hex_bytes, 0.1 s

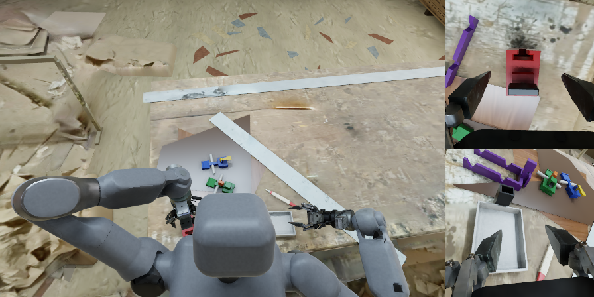R 315 1016 364, -74 61 29, -5 -48 88, 59. L -124 1006 319, 4 99 -15, -96 -1 -30, 88. Camera 1141, 2 82 57, 100 -2 0

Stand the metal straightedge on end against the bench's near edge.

7ED8057DD7D17F883551F8007FC801800800800000
